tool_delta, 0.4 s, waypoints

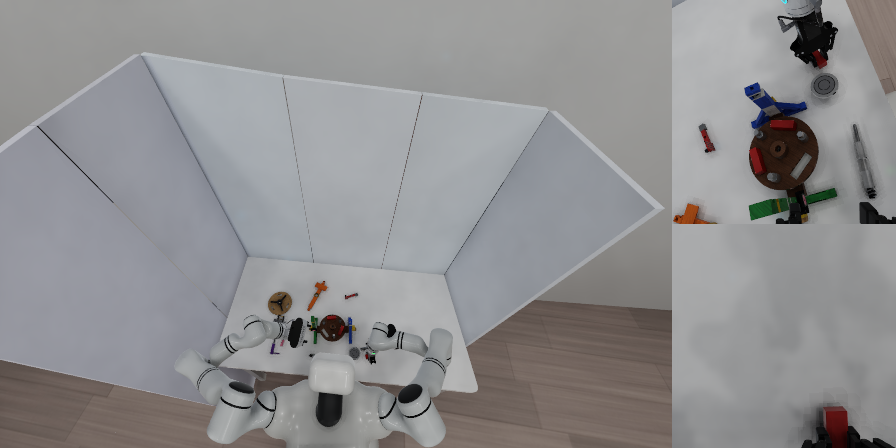R 130 1311 280, -3 100 0, 18 0 -98, 19. L -151 1147 335, 42 89 20, -24 32 -92, 57. Camera 1334, -1 77 63, 100 2 0

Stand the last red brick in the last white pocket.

R477481422512473471481 L568439490463511477501
